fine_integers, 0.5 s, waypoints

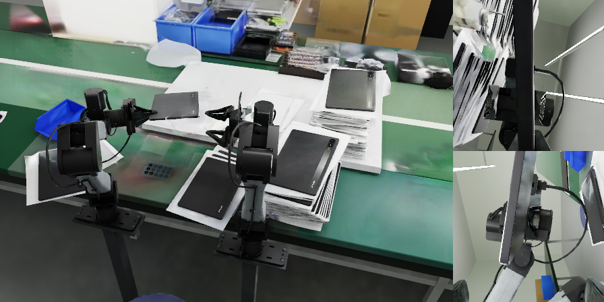R 264 -26 231, 8 100 -1, -7 -1 -100, 69. L 259 163 233, 50 -87 -2, 22 10 97, 5. Camera -739 -362 1007, 74 21 -64, 27 -96 0
26441,-2637,23091,-15793,1158,-44,6890,25854,16278,23312,14825,5937,2169,529

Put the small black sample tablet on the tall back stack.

26350,-2653,24374,-15734,584,-461,6996,25563,16264,25528,15343,4190,3638,0
